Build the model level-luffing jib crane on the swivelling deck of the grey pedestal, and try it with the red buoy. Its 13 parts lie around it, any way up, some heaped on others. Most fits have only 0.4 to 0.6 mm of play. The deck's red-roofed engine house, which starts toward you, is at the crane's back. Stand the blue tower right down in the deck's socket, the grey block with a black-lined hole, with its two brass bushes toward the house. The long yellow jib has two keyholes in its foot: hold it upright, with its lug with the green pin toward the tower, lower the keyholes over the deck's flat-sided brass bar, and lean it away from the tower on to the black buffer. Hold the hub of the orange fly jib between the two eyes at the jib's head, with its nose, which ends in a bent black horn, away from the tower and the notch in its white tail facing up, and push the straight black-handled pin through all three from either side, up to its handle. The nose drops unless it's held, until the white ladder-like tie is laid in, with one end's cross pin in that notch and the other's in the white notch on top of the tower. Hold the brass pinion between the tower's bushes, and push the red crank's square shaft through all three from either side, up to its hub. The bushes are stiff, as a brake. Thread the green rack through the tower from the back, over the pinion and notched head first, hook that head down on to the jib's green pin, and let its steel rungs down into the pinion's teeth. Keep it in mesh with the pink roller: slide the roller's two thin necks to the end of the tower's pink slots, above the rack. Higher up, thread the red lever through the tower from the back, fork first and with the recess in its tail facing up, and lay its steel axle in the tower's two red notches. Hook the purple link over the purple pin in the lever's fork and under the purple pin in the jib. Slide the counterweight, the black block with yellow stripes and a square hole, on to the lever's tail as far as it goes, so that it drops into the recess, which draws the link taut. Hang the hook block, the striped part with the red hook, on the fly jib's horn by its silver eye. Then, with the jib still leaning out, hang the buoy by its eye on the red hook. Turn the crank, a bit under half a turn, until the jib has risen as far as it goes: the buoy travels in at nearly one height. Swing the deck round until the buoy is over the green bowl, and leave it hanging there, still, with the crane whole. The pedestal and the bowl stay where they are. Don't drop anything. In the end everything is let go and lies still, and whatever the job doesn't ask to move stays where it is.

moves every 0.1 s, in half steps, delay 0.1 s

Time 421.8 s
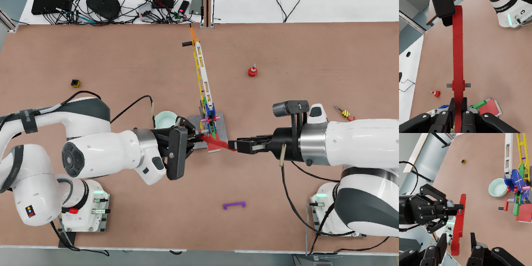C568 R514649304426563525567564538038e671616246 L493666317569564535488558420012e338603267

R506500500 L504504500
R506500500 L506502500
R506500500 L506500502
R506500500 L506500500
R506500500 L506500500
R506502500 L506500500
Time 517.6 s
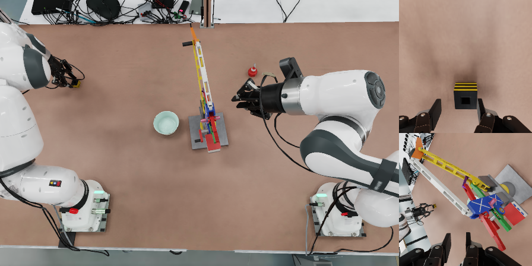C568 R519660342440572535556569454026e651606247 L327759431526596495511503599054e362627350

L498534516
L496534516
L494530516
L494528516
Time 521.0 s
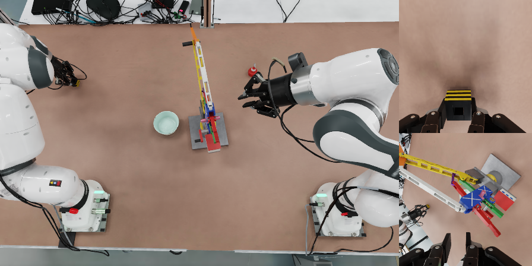C568 R525656339439576521548557434026e655607246 L327761434527596497510500599035e362629352

R599442401431492538500 L552290486494514500490
R589456405439488542500 L565270476492518502490
R568474418455488535500 L577264460490522504490
R550484426469486531500e569560478 L582266446488522508490
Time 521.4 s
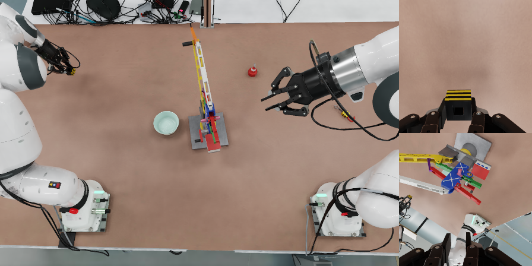C568 R538647331427568496540539417026e667614244 L334737435528596492519503598035e364620344

R530488439483488523500 L604290431484526514490
R519490451490490516500 L626312424481530519490
R513492462496492510500 L654348419479534527490
R511492466498492508500 L674376421479536533490
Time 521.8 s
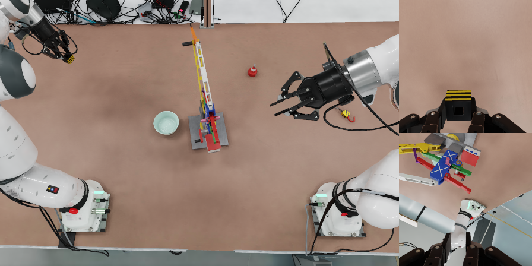C568 R542647327422561488539534414026e673618243 L350708428521596480534512593035e368610332

R511492468498492508500 L686404420483538541490
R511492468498492508500 L690418418485540544490
R511492474500494506500 L687428412491542548490
R509494482500496506500 L681432409497542550490
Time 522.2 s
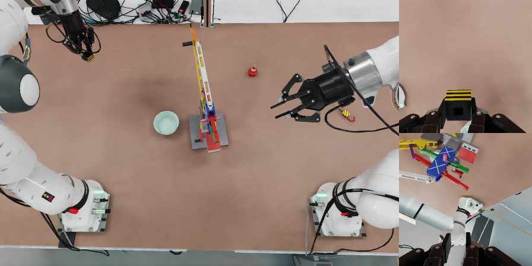C568 R542646324421559486541534415026e674619243 L381696417499595467549529582035e376606324

R506496490 L673434403505542550490
R502500496 L669434399511542550490
L663436391519542547490
R496502504 L659436387525544547490
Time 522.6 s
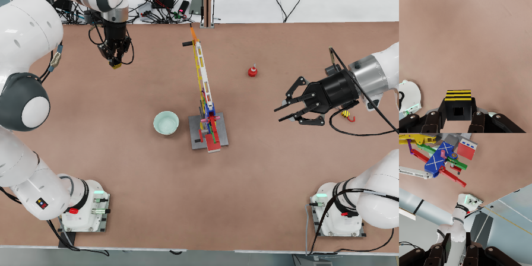C568 R544645322419557485541535416026e676622241 L412691403469590470558543569035e386605318

R496500506 L653436381531544543490
R496500506 L648436376535544541490
R496500506 L642434370541546535490
R496500506 L636434366545546531490
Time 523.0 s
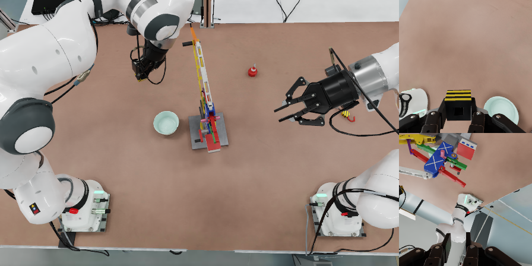C568 R544645322419557485541535416026e676622241 L439686384446584490564549559035e395605310

R496500506 L630432360551546525490
R496500506 L626432356555546520490
R496500504 L620430350558546514490
R496500504 L615430347558546508490
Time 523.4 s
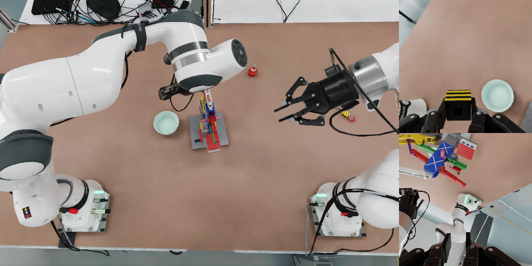C568 R544645322419557485541535416026e676622241 L462682360437575521572546552035e401605300

R496500504 L609434341560548500490
R496500504e488492498 L607436337560548496490
R496500504e486492496 L601442331560548488490
R496498504 L599446325559548482490
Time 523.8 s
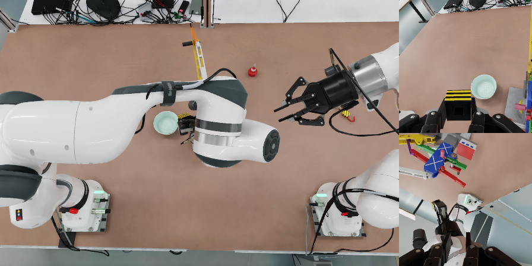C568 R544646322419557484541535416026e676622241 L480677333446564554583536542035e404606289

R498498504 L597462333557548476490
L597474341553546472490e524518443
L595508391543538473490e535524461
L596538437535532475490
